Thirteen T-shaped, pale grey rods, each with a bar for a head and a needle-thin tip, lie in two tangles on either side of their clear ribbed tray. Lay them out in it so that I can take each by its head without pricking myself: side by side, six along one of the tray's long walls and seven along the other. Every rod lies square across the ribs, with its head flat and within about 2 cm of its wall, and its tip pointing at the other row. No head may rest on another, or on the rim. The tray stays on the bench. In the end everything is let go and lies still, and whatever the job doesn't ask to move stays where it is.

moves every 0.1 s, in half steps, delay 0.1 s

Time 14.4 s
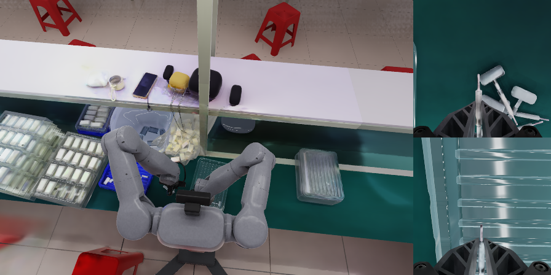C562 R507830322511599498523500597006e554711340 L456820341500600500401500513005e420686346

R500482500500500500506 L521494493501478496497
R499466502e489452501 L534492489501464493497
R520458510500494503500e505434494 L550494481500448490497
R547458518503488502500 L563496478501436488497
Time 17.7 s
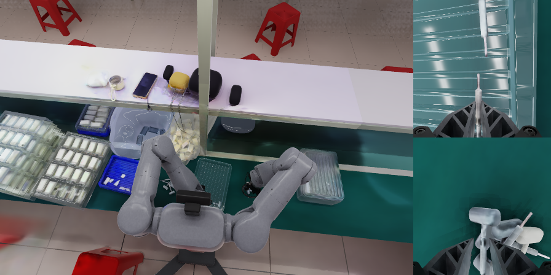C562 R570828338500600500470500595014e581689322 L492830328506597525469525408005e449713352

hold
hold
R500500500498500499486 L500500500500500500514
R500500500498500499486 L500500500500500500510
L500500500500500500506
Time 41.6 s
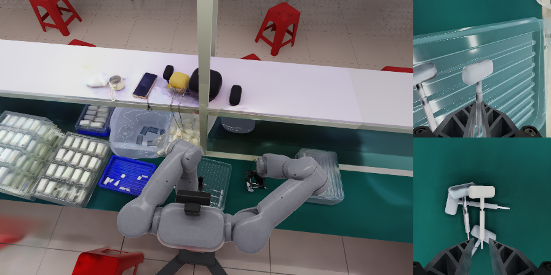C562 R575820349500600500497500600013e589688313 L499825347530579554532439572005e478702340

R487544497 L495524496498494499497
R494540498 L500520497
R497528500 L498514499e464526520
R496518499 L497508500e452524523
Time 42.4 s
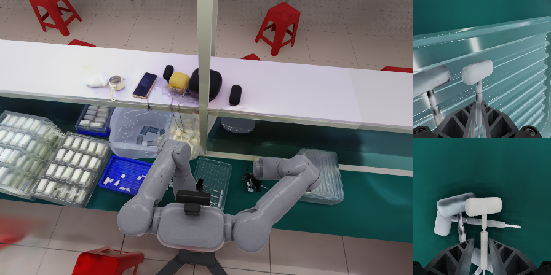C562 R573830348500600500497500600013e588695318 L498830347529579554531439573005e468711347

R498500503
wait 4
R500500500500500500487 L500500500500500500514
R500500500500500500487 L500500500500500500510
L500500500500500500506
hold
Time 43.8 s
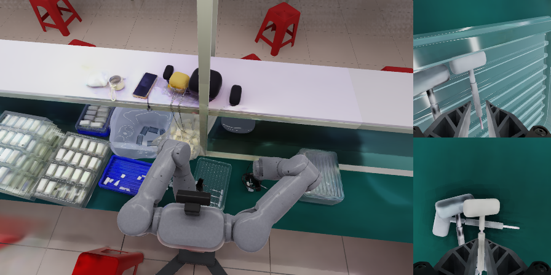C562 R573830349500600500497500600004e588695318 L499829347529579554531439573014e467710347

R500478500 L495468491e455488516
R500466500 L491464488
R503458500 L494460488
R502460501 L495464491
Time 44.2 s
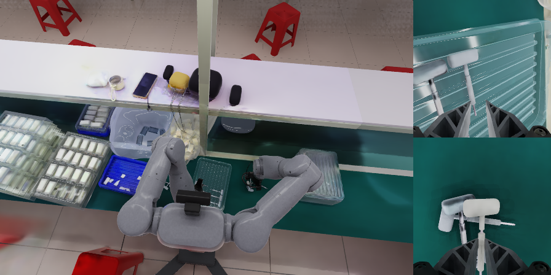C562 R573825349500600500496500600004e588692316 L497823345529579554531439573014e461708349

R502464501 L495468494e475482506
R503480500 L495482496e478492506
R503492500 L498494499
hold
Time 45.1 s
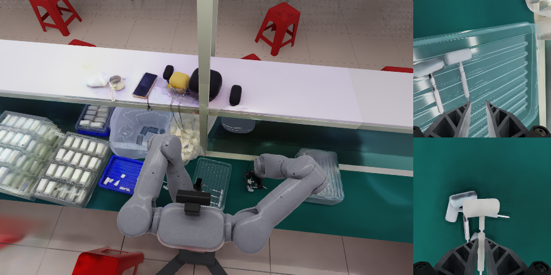C562 R572819349500600501492499600004e588687314 L496818344528579554530439573014e458704350

R443492501516418505496 L467500513488464506500
R428494498515404509496 L457500517479448504500
R427496496513398513496 L449498524475436503500
R427498496511398516496e481498518 L447496530474432500500
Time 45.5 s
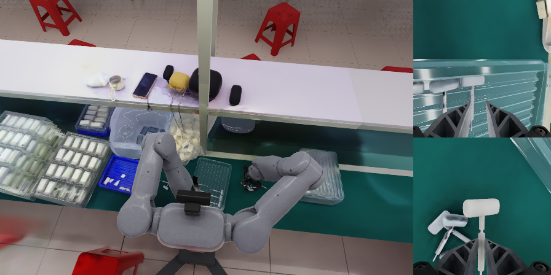C562 R560818349491599510437486577004e584684316 L488819345508587549508451587014e450702351

R430500496509398517496e482506519 L447496530474430498500
R428504498505400519496 L444496530475430493500
R428506498501400518496 L444498530476430492500
R429510500498398519496 L442498529477428487500e399502487
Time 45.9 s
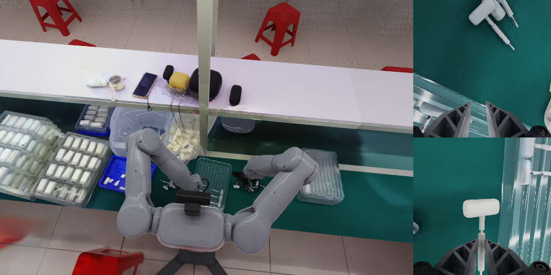C562 R545818348471596501405472511004e579685321 L476819349489595529463469587014e434700351

R427512499495398519496 L444498530479428484500e394504481
R427514499491398515496e436550557 L441500527479428481500
R427516499487396513496e418556560 L442500529482430481500
R426520501485402513496 L449498526488442483500
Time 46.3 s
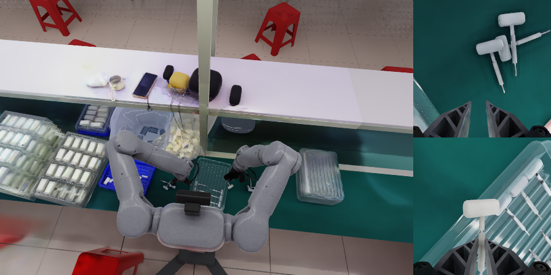C562 R531819348469591472428458445004e568692332 L464819354491599507421489561014e415700347

R430522499484408511496 L458500521492454484500
R450518499491438505496 L474500510495470491500
R468514498494466501496 L485500506498484496500
R487508497496484499496 L496500505
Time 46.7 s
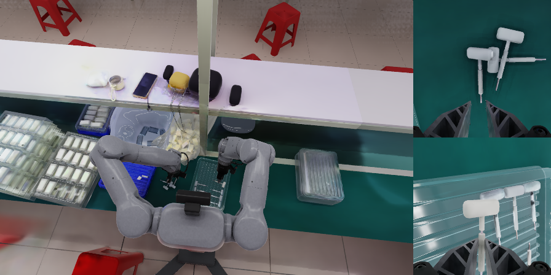C562 R520822348484586451469448420004e550701340 L457819357499600500407499537014e403700342

R493504499
hold
hold
hold
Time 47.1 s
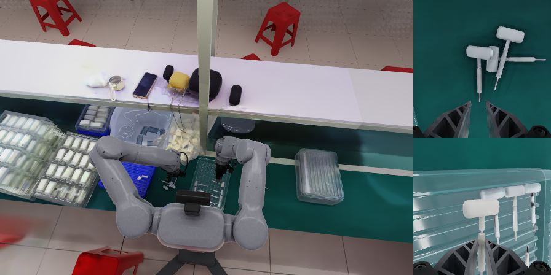C562 R519823348487585449472448420004e547703341 L457819358500600500406500535014e403701342

R501510498 L498516496
R502518501 L496534492
R503522500 L493546482
R502522501 L493548479
R502520501 L495542484
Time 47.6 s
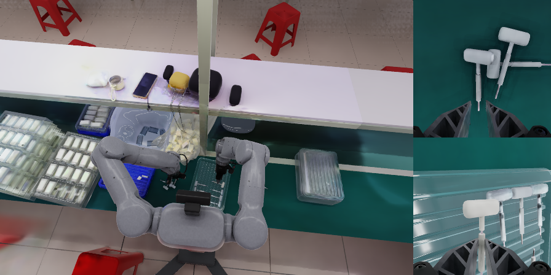C562 R519826348487585449472448419004e546706341 L457825356500600501406500535014e403704343

R500520500 L497538490
R500514497 L500528497
R500508497 L500518497
L500508497
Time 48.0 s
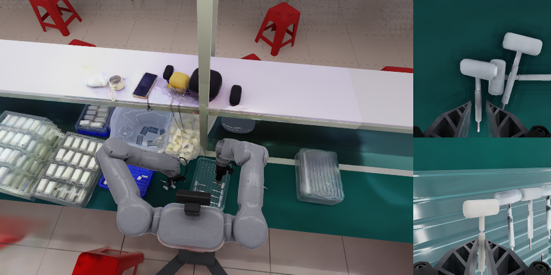C562 R520829348487585449472447420004e546709341 L456831355500600500406500535014e405708344

L500504497
hold
hold
R500502500502500501514 L501504498500500500487
R500502500500500500509 L501504498500500500487
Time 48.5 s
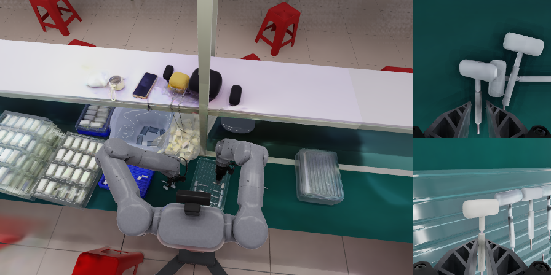C562 R520829348487585449472448419006e546709341 L456832355500600500406500535009e405709344

R502492501500500500505
R502486504
R502476507 L500492500
R503468510 L500482500
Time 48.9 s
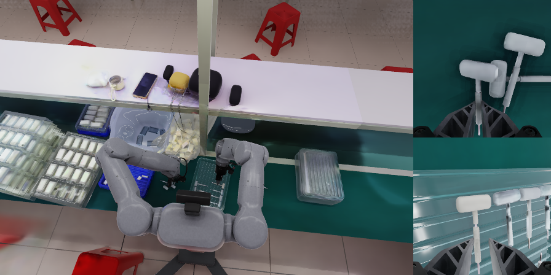C562 R520828348487585449473448419013e546707341 L456832355500600500406500535005e405708344

R503462512 L500466500
R503458512 L500456500
R503462512 L502454501
R501468511 L503458502
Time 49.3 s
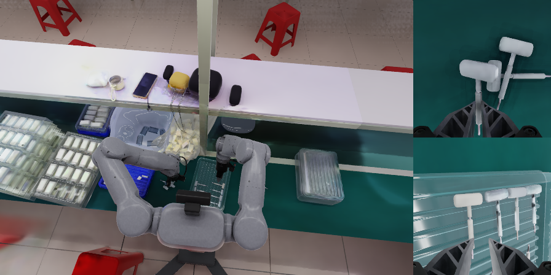C562 R520821350487585449473448419013e547702341 L456826354500600500406500535005e403705343

R502482507 L503474502
R500494503 L503490502
hold
hold
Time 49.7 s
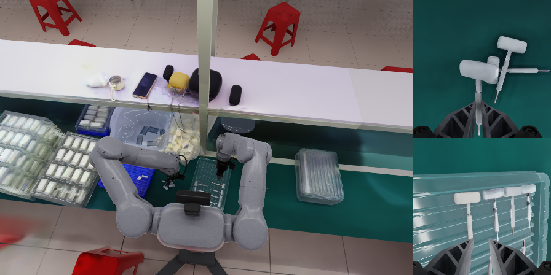C562 R520818351487585449473448419013e547699340 L456822355500600500406500535005e402702342

R513498500503502500500 L509494495498508499497
R524498498506504499500 L517492491500514497497
R570498498516508495500 L552488475499542492497
R609500496526510492500 L582486457497566488497
R635496493530512490500 L605488460494582485497
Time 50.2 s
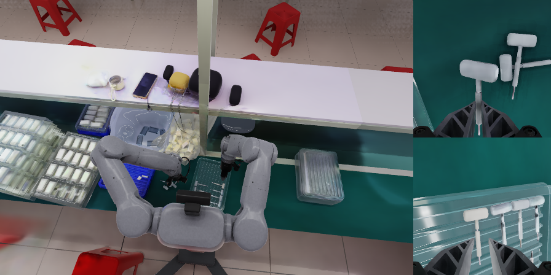C562 R530818351488590458469456416013e553695338 L463820351504600499416504554005e405702343

R639494491533514490500 L612494470492590484497
R640492490533514490500 L610502505491590485497
R640494490533514490500 L606508527487590487497
R631496491530514490500 L598514550486582492497
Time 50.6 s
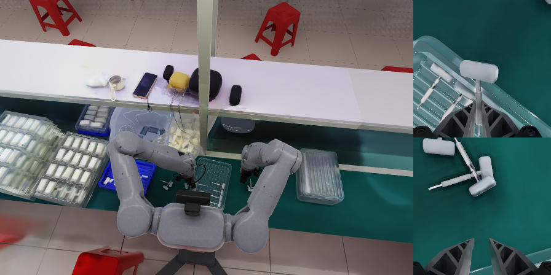C562 R559818350494598481460481410013e570685328 L485820347511598486468517593005e420703349

R624496490529514489500 L592518561488578496497e649510517
R583496494521510493500 L565516550492556497497e618508508
R543498493510506497500 L536512535497532500497e576508500
R516498499 L511508516500510503497
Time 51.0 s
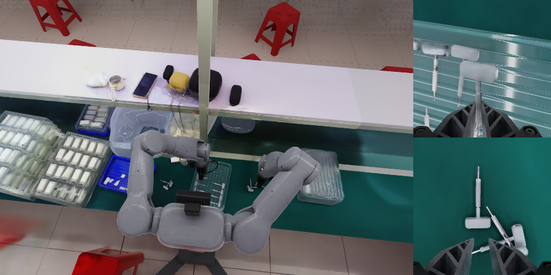C562 R580818348500600499454499411013e580681319 L500822356507596474512525596005e441705352

R506500499 L502504507
hold
hold
R508510496 L500510500
R517520491 L498520499
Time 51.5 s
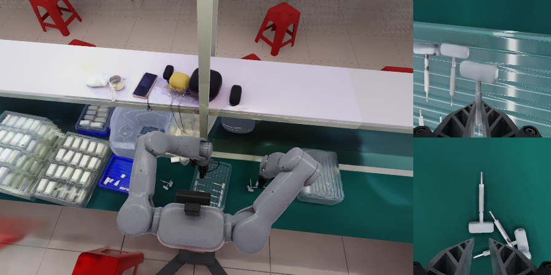C562 R581818348500600500453500412013e581682318 L501823357506597474515525596005e444706352

R532536482 L497526498
R540546478 L497526500
R528550481 L499524502
R510550490 L500520500
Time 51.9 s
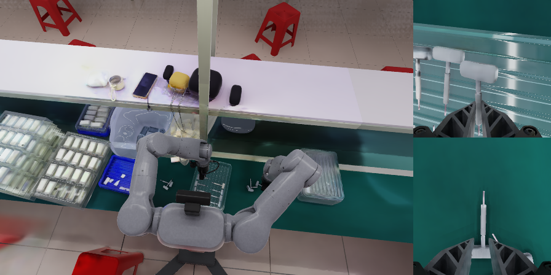C562 R587825346500600500453500412013e583687319 L500827357505597474514525596005e445709352

R500538497 L500514500
R500526497 L500510500
R498512499 L500506500
R498504499
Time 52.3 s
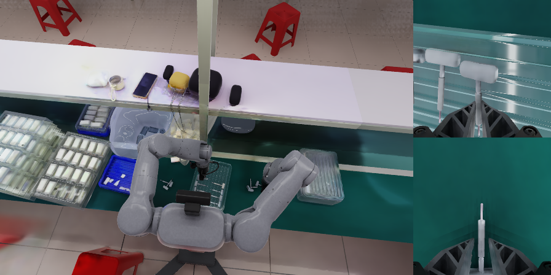C562 R588831345500600500453500412013e584692321 L500830357505596474514525596005e446711352

hold
hold
R499500502502500501487 L502500501500500500514
R499502502502500501487 L502500501500500500510
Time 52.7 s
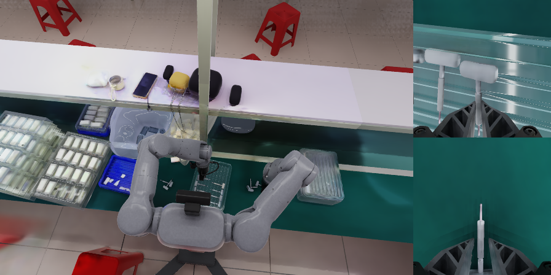C562 R588832345500600500453500412009e584693321 L500830357505597474514525596006e446711352

L499494502500500500506
L499486502
R500490500 L499474502
R500482500 L499466504
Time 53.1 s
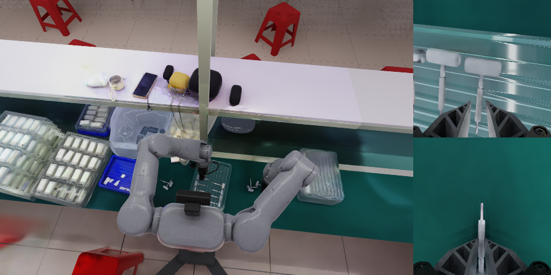C562 R588831345500600500453500412004e584692321 L500829357505597474515525596014e446710352

R502466501 L501460506
R502456501 L501458506
R502456504 L501462506
R502460504 L501466506
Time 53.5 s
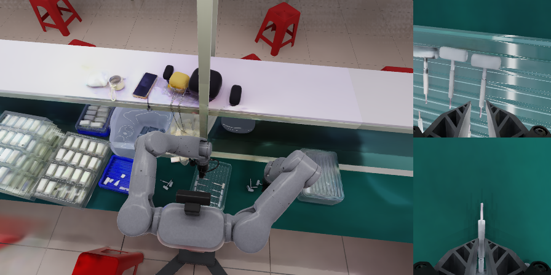C562 R588825345500600500453500412004e584687319 L500822358505597474515525596014e444705352

R500476503 L500480503
R500490503 L502492501
hold
hold
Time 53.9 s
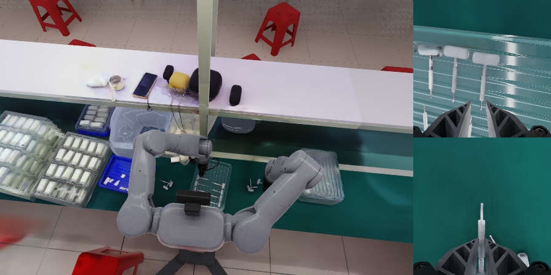C562 R588821345499600501453500412004e584684317 L500819359505597475515524596014e443702352

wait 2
R493496502500510500497 L497498498
R485496503500522500496 L494498498500496500500
R451492510500556500496 L474498498504482501500
R426492514500586500496 L456496494507472501500
R408492517502596504496 L433494486508460503500
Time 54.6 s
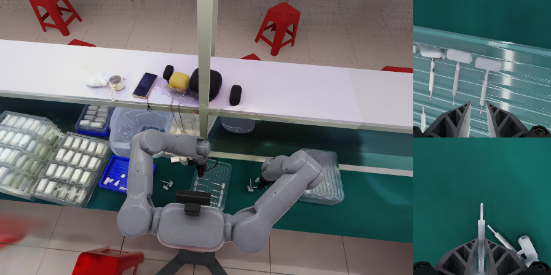C562 R582820346502600500428501431004e585684316 L497819358507597477506522597014e438702352

R411496517502592504496 L419494483509450505500
R442498506500558503496 L447496487506470502500
R442500506500558503497 L447494490505470504500e455478486
R459502504499548502496 L466496499505478504500e482472491
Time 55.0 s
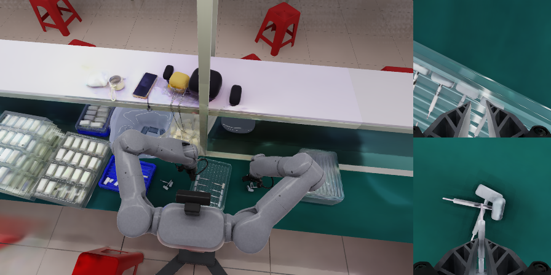C562 R567819349500600501402500483004e586687316 L484818356510598485478517596014e422701350

R441502507499560502496 L440498496506470505500
R425502512500594500496 L423496498509452507500
R405502515500604500496 L404496494507444511500
R406506510497602500496 L410494501507446511500e439484468
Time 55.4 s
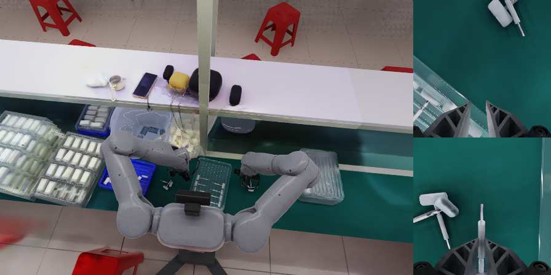C562 R554819352500600501409500541004e585690319 L471817356508599493451510586014e412697346

R407508512499602502496e493556525 L412494505507448511500e446486468
R409512513500602500496e496566522 L425494508505458509500
R406514510499604502496 L441496505504466508500
R410516509498598503496 L466498504504478505500
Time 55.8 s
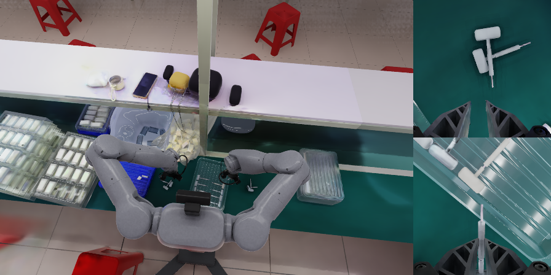C562 R536819355501600501465500594004e582701324 L455816356502600499424502565014e402695340

R413518508498594503497 L483500502502490501500
R440516502499562502496 L493500502
R462514493498532503497
R485510493499514502497e491508505
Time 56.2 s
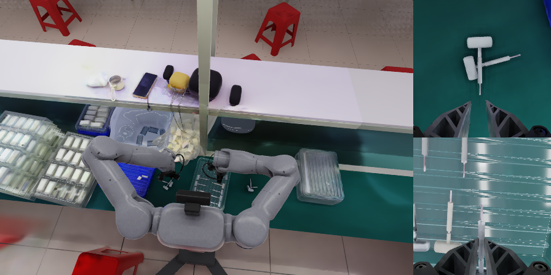C562 R522822357501600501519499598004e581715327 L451816357500600500419500559014e399695338

R497506498e491490508
R503500502
hold
hold
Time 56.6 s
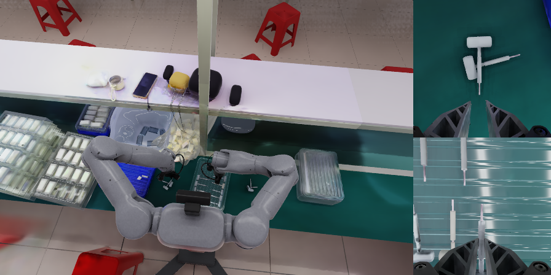C562 R521823357500600501523499597004e580716327 L451816357500600500419500559014e399695339

hold
R500506500 L498514499
R500514500 L498526496
R501520498 L493536487
R501522498e479484517 L489540484
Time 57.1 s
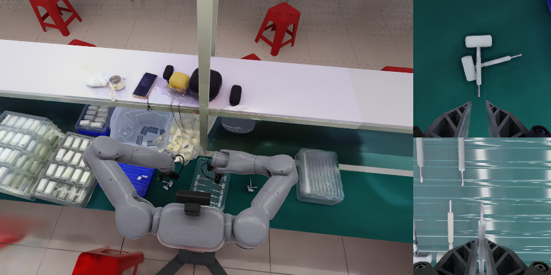C562 R521824357500600501524499597004e579716328 L451819357501600501419500559014e400697339

R501520498e475478519 L489540484
R505514504 L493538489
R500514503 L496532495
R500514500 L498528496
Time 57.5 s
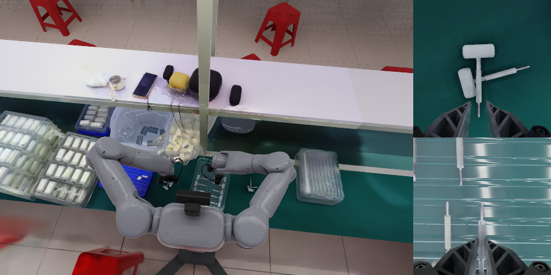C562 R521828357500600501523499597004e576714330 L449826355501600501419500559014e401701341

R500510497e480484512 L500520497
R501506498e478476516 L500514497
R504500505 L500506500
R499500504
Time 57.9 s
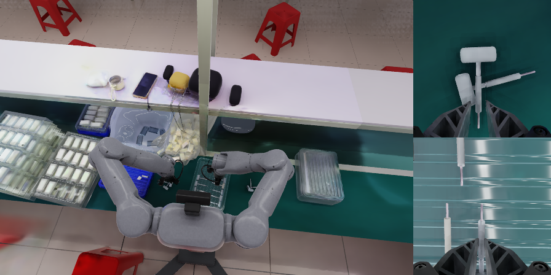C562 R521830356500600500524500597004e573713332 L449830354500600500419500559014e402703342

hold
hold
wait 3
R500500500499502502514 L500502500500500500487
R500500500499502502512 L500504500500500500487
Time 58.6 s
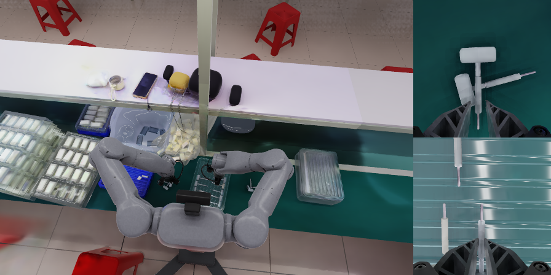C562 R521830357500600500524499597006e573712332 L449830354500600500419500559009e402704342

R501490498498500499508
R501482498e489468507
R504472501e492456504 L500488500
R512466504 L500474500
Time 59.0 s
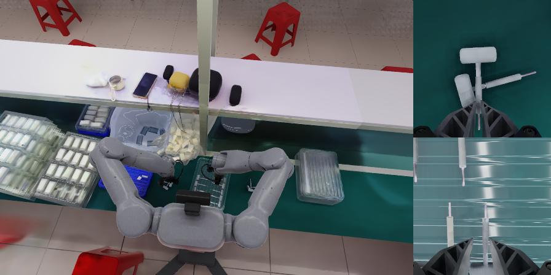C562 R521828356500600499524501597015e573709332 L449830354500600500419500559004e402703342

R542468495502492501500 L516460492499508502497
R574472486502488501500 L532454485499516502497
R603472481501488498500e549442457 L583460465499542502497
R613470479500486500500e552440446 L618470450496562505497
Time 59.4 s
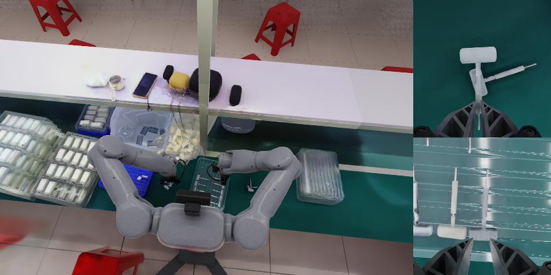C562 R531822354500600500516500599015e577701328 L454823352499600499425500566004e405700343

R621474478500484500500 L637480460495574506497
R621478478501484498500 L638488478495578506497
R621484475501486498500 L632496522498576506497
R618486475500486500500 L626504552499574507497
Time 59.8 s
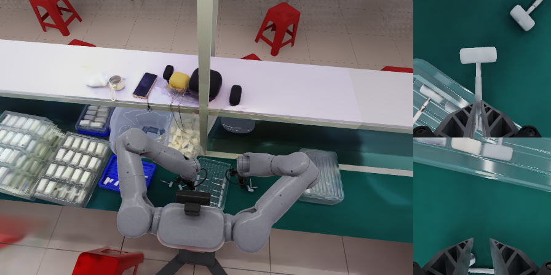C562 R554818349500600500502500600015e587691317 L480819346493600497469500595004e429699350

R608492478500488500500 L615512584502570507497
R599496483502490501500e539496444 L606518598501566506497e652494481
R565500487500494500500e528504461 L568518578502546507497e626486474
R533502493 L538510562507530508497e584494477
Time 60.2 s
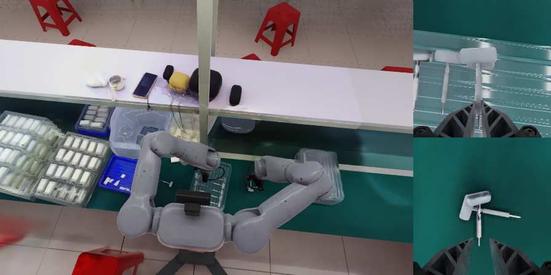C562 R574817344500600500491500600015e593688307 L502822360490599500516502599004e452701351

R510500497 L515506529505512504497
R506500499 L504502511
hold
hold
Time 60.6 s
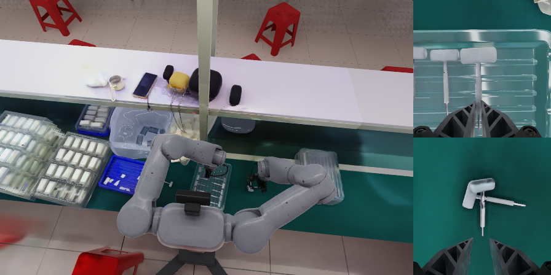C562 R577818344500600500491500600015e595689306 L506823366488599503525500597004e462701348

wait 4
R496518499 L498510499
R493534499500498500500 L498518499
R486546495 L498524496
R481548495 L500526497
R486546495 L500524497
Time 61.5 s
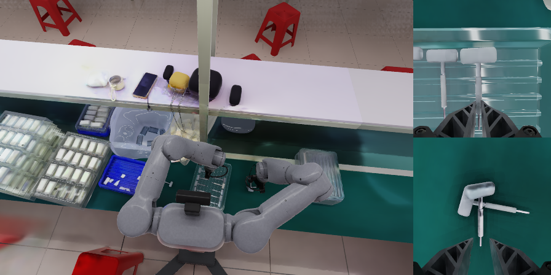C562 R575824344500600500491500600015e594692309 L505826366488599504525500597004e462703348

R495540494 L500520500
R498528496 L500514500
R497518498 L500510500
R497510500 L500504500
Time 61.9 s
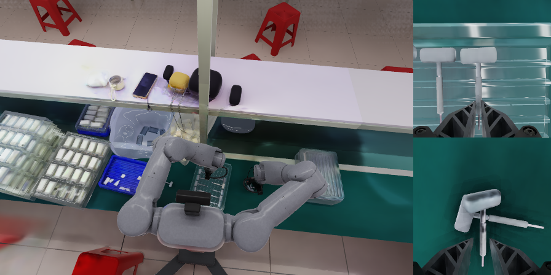C562 R575831343500600500491500600015e593697312 L505830365488599503525500597004e463706348

R498504499
hold
hold
hold
R497500500502500501485 L500498500500500500514
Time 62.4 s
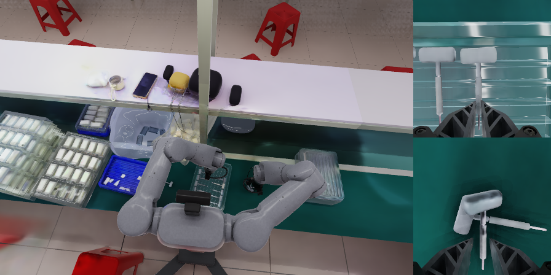C562 R575832343500600500491501600015e593698313 L505830365488599504525500597004e463707348

R497500500502500501485 L500498500500500500513
R498498499 L500486500498500499509
R501496498 L501474498
R500480500 L490472490501480498500
